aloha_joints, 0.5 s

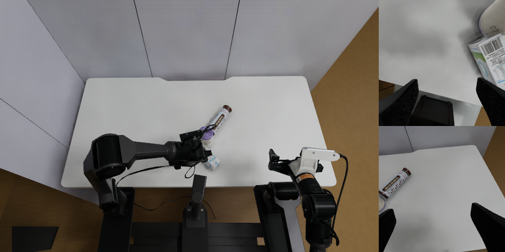R joints -3 -1 -28 -3 64 4, 109 -314 263, 83 -1 -56, -5 -100 -6, 100. L joints -74 102 -63 18 59 -98, 139 22 116, 18 9 -98, 24 -97 -4, 78. Camera -151 12 992, 45 1 -89, -1 -100 -1
[-1.291, 1.781, -1.105, 0.317, 1.035, -1.714, 0.78, -0.047, -0.010, -0.495, -0.056, 1.109, 0.068, 1.00]

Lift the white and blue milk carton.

[-1.237, 1.852, -1.254, 0.198, 1.064, -0.780, 0.78, -0.047, -0.010, -0.495, -0.056, 1.109, 0.068, 1.00]
